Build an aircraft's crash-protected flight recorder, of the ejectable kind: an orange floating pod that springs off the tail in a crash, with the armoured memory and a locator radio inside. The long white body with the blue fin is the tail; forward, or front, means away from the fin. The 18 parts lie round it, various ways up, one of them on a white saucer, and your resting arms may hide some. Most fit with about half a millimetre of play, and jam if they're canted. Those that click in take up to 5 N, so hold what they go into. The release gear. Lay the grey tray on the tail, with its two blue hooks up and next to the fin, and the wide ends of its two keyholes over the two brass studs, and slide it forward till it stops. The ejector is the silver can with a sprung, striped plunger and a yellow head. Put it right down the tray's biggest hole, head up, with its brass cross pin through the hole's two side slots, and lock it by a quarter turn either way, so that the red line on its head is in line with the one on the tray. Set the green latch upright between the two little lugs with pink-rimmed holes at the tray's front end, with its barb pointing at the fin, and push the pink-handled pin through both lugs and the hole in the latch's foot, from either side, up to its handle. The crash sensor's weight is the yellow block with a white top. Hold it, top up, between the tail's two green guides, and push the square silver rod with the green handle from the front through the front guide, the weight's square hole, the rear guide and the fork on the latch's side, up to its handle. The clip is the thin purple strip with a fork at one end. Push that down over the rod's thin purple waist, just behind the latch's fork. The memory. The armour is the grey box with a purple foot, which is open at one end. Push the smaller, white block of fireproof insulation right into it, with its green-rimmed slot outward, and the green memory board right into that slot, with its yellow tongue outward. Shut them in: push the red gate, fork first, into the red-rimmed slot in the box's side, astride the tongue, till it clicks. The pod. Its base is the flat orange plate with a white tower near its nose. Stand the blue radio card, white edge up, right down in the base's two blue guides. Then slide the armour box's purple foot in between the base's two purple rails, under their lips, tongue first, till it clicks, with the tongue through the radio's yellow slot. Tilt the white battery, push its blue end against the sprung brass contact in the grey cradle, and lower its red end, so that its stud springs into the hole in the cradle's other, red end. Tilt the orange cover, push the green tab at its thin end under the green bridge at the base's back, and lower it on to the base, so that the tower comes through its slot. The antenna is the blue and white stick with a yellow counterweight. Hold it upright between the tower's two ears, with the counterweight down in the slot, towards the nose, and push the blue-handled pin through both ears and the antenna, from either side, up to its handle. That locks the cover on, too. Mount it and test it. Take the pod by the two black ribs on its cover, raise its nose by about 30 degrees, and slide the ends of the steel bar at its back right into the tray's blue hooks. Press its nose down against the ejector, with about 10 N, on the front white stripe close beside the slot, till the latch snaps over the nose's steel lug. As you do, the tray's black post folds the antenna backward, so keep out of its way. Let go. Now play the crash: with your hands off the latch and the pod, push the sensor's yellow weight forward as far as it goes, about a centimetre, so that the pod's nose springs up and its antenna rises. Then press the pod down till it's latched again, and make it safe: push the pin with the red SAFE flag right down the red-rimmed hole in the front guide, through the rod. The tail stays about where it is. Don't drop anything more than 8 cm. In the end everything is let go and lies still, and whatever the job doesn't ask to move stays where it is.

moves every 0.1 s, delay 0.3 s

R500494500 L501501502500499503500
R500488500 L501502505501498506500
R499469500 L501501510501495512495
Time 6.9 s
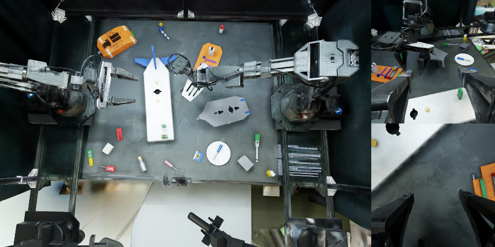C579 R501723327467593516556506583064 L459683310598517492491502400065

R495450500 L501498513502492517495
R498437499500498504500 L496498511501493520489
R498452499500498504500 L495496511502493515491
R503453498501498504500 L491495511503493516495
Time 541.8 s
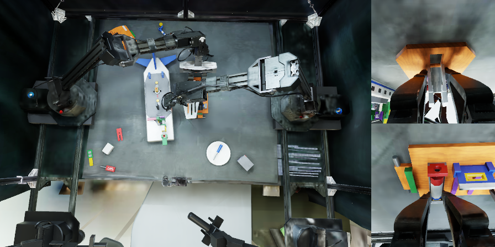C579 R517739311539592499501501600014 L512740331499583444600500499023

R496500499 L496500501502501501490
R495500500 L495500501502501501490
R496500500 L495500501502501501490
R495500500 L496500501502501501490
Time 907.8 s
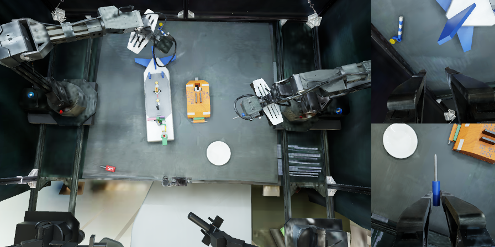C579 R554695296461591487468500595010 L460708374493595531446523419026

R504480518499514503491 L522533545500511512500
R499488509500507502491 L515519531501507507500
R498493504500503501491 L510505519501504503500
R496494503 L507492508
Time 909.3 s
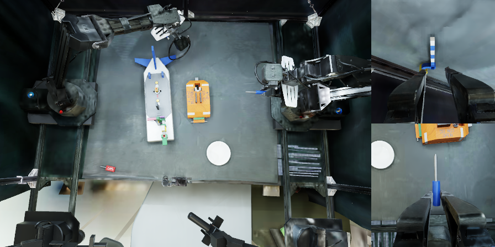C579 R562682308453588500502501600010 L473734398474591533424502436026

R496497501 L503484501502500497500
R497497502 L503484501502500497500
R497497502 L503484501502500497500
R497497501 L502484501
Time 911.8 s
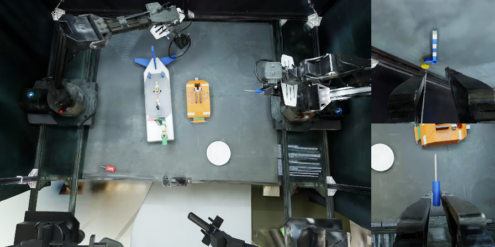C579 R561681309453588500503501600010 L473730399476591535423504436026

L494518504
L495517502
L497517502
L496518502
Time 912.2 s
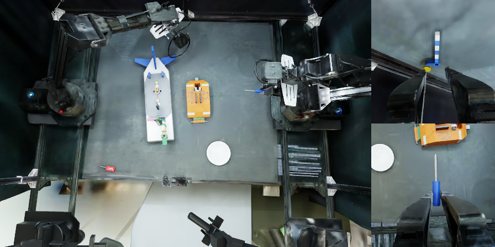C579 R561681309453588500503501600010 L472733401477591534423504436026

L496517502
L495516502
L495514501
L495514501
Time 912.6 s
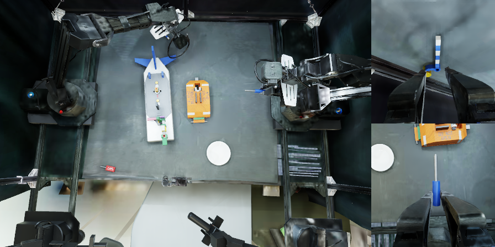C579 R561681309453588500503501600010 L472736401477591533423504436026

L496513501
L496512501
L496510500
L496509500
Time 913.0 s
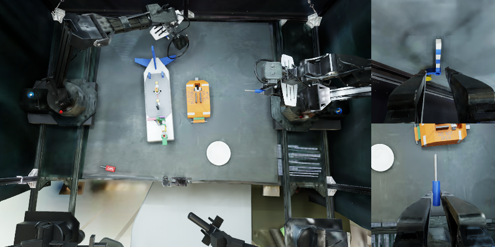C579 R561681309453588500503501600010 L472738402477591533423503437026

L496509500
L496508500
L496508500
L496508500
L497508501
L496508500
L496508500
L497508501
L497508501
L496508500
L496508500
L497507501
L497507501
L497507501
L497507501
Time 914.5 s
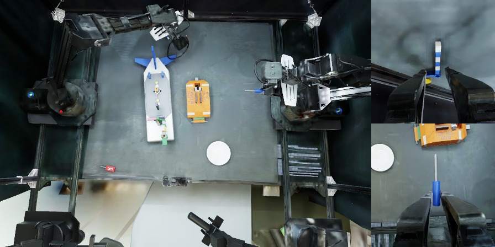C579 R561681309453588500503501600010 L472740402477591533423503437026

L497507501
L497507501
L497507501
L498505500
L499503500
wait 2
L500500500500500500474
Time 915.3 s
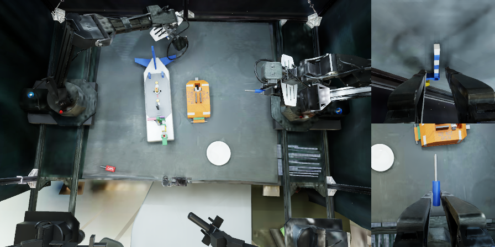C579 R561681309453588500503501600010 L471741402476591532423502436026

L500500500500500500474
L500500500500500500487
L500500500500500500495
L500500500500500500495
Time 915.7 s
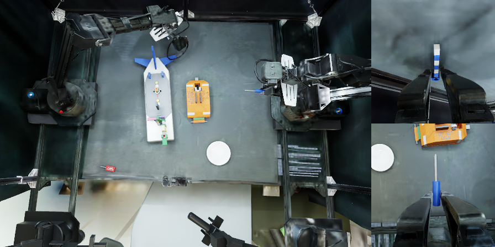C579 R561681309453588500503501600010 L471741402476591532423502436009

L500500500500500500495
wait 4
R496505503500501500491 L500497500
R492511508500502499491 L500494500
R482527518500503497491 L503483496501499497495
R475543526500504496491 L506471493502499494495
R469554529499504495491 L516461478504497483495
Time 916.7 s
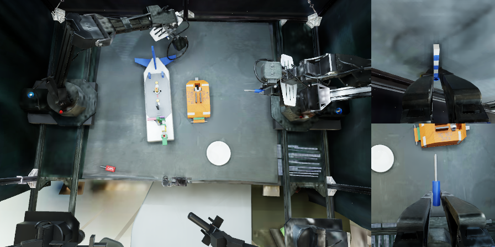C579 R560681309452588500503501600010 L471741402475591532423502436006

R467559528499501495491 L525458465506495474495
R466561526499498496491 L533463453505494468495
R467562524499497496491 L536467447503494466495
R468560520499496496491 L534472446500493465495
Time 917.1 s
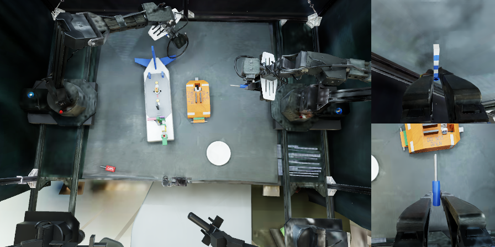C579 R550695318456590502506501600010 L472734399484593533428512432006

R470559518500495496491 L533475447498493464495
R478549513500496498491 L532478448495492464495
R483538509 L532480448492492465495
R491522504 L532483447489493466495
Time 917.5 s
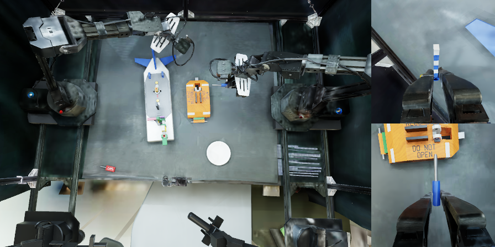C579 R537716327461592499500501600010 L483724382518592536447540425006

R497510502500500500491 L532484447487494466495
R500503501 L532487446485495467495
R501500500 L532488445483496468495
R500497500 L531491443481497470495
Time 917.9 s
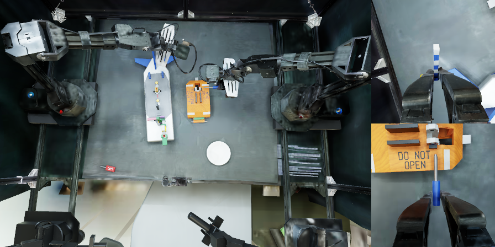C579 R532729329463593498497501600010 L493719365551581530476547415006

R500496500 L531492442479498470495
R500497500 L529496444478498472495
R500497500 L526503446477499475495
R501497500 L517511459482501483495
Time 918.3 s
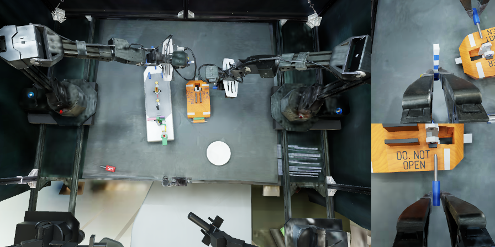C579 R532730329463593497497502600010 L503715347576562518498530405006

R500497500 L511516470488502488495
R500497500 L505515482495502494495
R501497500 L501512490498501498495
R501497500 L500508493
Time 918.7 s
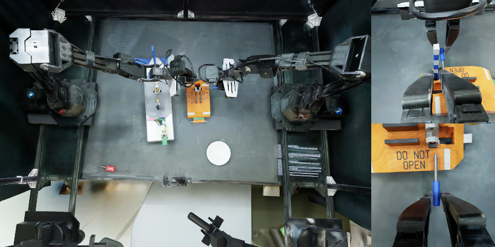C579 R532730329463593497497502600010 L511715331591542507505504400006

R501497500 L499506494
R501497500 L499505494
R501497500 L499504493
R500497500 L499504493
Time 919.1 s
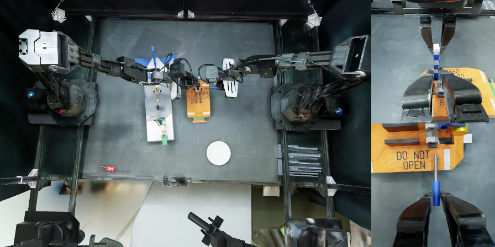C579 R532730329463593497497502600010 L512718330592539505506500400006

R500497500 L499504494
R500498500 L499504494
R500498500 L499504494
R500497500 L499504494
R500497500 L499504494
R500498500 L499503495
R500498500 L500502497
R500497500 L500502498
R500498500
R500498500
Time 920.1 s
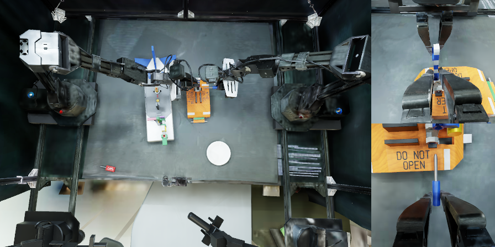C579 R532730329463593497497502600010 L512718328592539504505500400006

R500497500
R500497500
R500498500
R500498500
R500497500
R500497500
R500498500
R500498500
R500497500
R500498500
R500498500 L500501500
R500497500 L500503500
R500497500 L500505499
R500498500 L500506498500501500495
R500497500 L500506497
R500498500 L500508497
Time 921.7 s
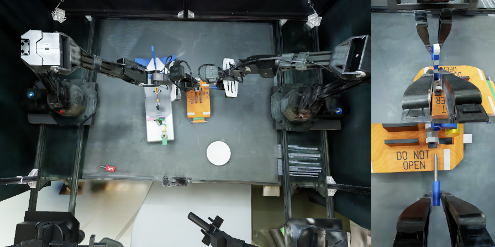C579 R532730329463593497497502600010 L512719328592539504505500400006

R500498500 L500508497500501501495
R500497500 L500506498
R500497500 L500504499
R500497500 L500502499
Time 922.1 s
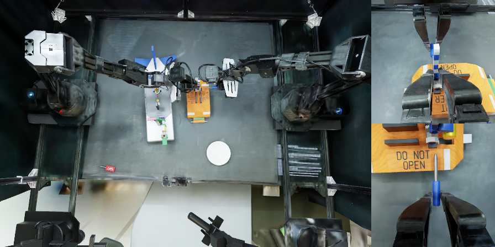C579 R532730329463593497497502600010 L512722328592540504504500400006

R500498500 L500502499
R500497500 L500500499
R501498500
R501498500
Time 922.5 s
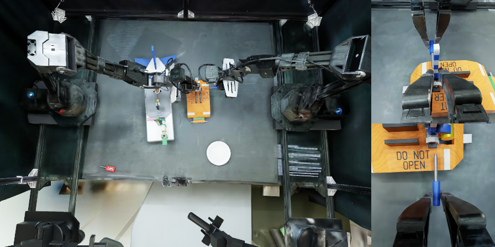C579 R532730329463593498497502600010 L512723327591540503504500400006

hold
hold
hold
hold
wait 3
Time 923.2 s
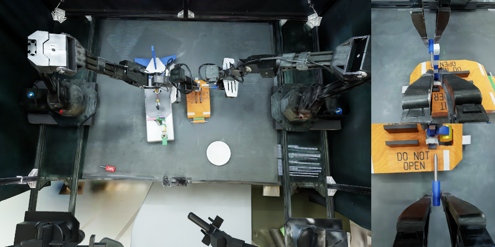C579 R532729329462593498497501600010 L512723327591540503503500400006

L501500499
hold
L501503499
L500506501
L500507501
L500508501
L500509501
L499509501
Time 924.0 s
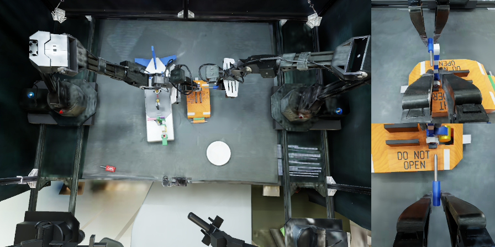C579 R532729329462593498497501600010 L512724327592540503503501400006

L499507501
L499504501
L499503500
hold
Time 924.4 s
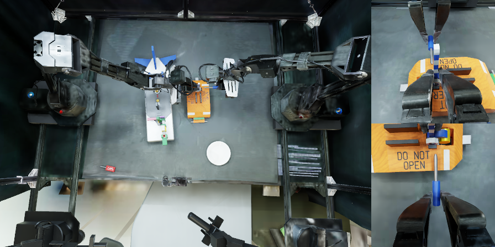C579 R532729329462593498497501600010 L512726327592540503503501400006

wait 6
R498501500
R497501499
R495502498
R493503497500499499491
R492502497
R492502497
R493501498
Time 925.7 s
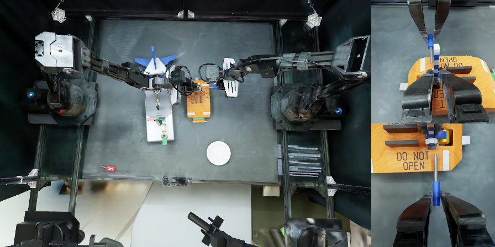C579 R532730330462593498497501600010 L512727327592540503503501400006

R495501498
R495500499
R495501498
R495501498
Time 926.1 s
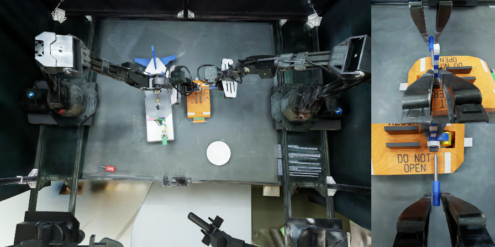C579 R531730329463593498496501600010 L512727327592540503503501400006

R495500498
R495500499
R495500499
R495500499
R496501499
R496501499
R496501498
R496501499
R496501499
R496501499
R496501499
R496501498
R496501499
R496501499
R496501498
R496501498
R496501499
R496501499
R496501499
R496501498
R496501499
R496500499
R496500499
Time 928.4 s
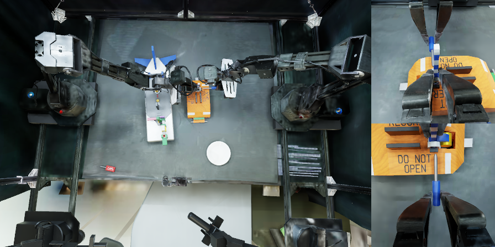C579 R531730329463593498496501600010 L512727327592540503503501400006

R497500499
R497500499
R497500499
R497500499
R497500499
R498500499
R498500500
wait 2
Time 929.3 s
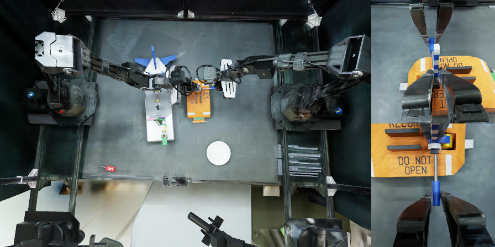C579 R530730329463593498496501600010 L512727327592540503503501400006

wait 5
R499499499
R499498499501500499491
hold
hold
R501501500
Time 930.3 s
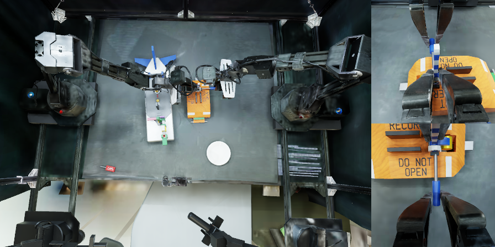C579 R529730329463593498497501600010 L512727327592540503503501400006

hold
hold
hold
hold
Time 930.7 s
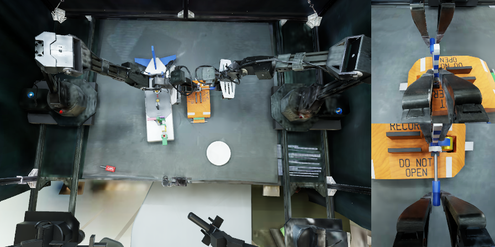C579 R529730329464593498496500600010 L512727327592540503503501400006

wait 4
R498500500
R497501500
R495500500
R495500499
R495500499
R494498499500500501491
R491496499500499502491
R488493498500499503491
